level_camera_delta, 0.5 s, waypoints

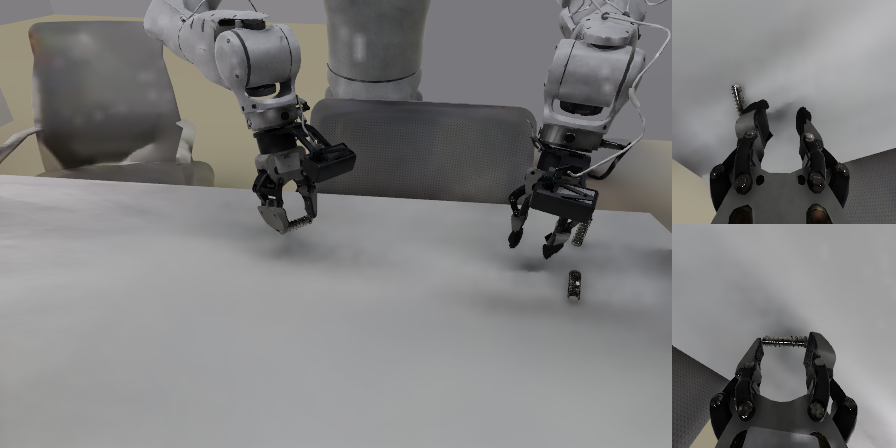R -56 362 554, 22 94 -26, -76 0 -65, 59. L 301 366 503, -16 95 -26, -87 -1 49, 35. Camera 417, 1 55 83, 100 -2 0

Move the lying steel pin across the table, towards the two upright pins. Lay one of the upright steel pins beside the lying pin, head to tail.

R649501519500477500490 L555504464497499502501
